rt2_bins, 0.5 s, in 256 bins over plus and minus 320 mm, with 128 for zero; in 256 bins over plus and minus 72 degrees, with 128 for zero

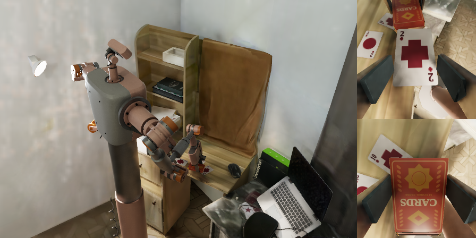R 425 -160 67, 14 -19 -97, -82 -58 0, 62. L 342 -35 89, 31 -61 -73, -90 -44 -1, 54. Camera -549 -1267 1438, 49 67 -56, 81 -59 0

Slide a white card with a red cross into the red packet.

0 128 128 128 128 128 128 71 131 123 123 128 128 128 93
